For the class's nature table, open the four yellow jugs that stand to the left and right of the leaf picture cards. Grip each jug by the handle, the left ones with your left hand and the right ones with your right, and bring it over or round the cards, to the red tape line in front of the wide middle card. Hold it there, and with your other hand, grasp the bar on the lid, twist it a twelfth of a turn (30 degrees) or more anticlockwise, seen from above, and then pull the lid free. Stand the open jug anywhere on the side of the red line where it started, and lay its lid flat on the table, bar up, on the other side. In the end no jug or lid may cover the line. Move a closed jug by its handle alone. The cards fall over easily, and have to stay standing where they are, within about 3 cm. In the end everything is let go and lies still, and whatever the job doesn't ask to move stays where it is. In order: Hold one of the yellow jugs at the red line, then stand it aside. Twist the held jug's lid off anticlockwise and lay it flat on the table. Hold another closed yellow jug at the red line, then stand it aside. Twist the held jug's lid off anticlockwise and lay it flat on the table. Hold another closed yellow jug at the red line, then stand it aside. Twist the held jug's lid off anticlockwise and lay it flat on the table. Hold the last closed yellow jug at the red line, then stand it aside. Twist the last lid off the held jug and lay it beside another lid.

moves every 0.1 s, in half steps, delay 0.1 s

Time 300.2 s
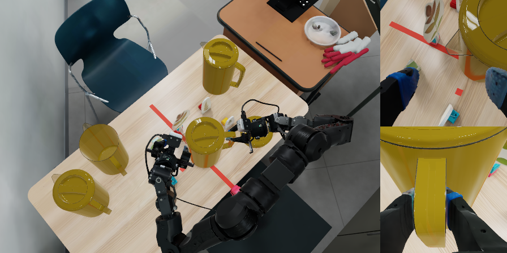C569 R529803351411545490488498599009e626764344 L488779338525567570592506461059e485766253

R497512493493502500491 L568494534492538502500
R500508493 L543498521495524501500e480480534
R501510491 L537500520496522500500e480474530
R501512491 L534506518492522502500
R500512493 L542504523493524500500
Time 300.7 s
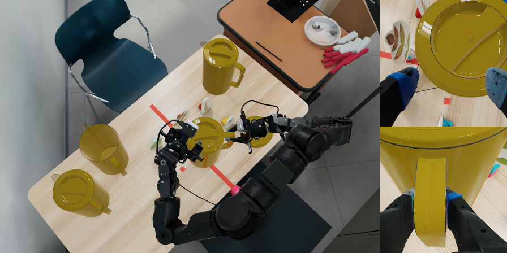C569 R528804351411544490488499599009e626765343 L500778344539571559581504442059e481764263

R501510494 L529500515496516500500
R502510492 L521502512496512500500e487476518
R502510492 L521502512496512500500e485472517
R502510492 L517502510496510502500
R503510495 L513502510497508501500
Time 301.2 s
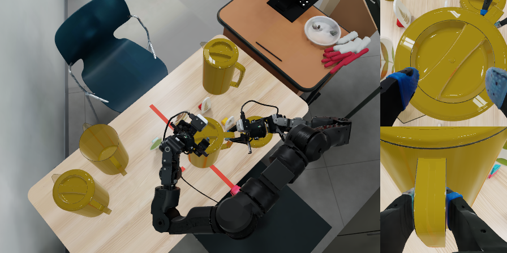C569 R528804351411544490488499599009e625766343 L507779347546573551573502431059e479761270

R503508495 L517502510498508499500
R503508495 L514502508497508501500e494482515
R502506497 L514502508497508501500e492478514
R502504497 L512500507497508501500
R501502498 L509502505
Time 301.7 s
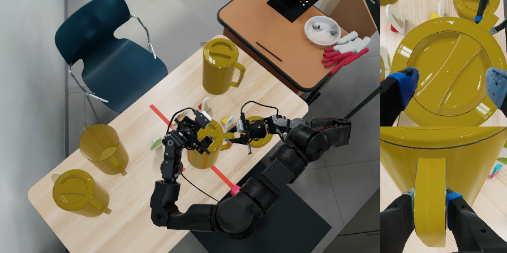C569 R528804350410543489489500599009e625766343 L510779349549574546568501427059e478758274

L507500504
hold
hold
hold
hold
hold
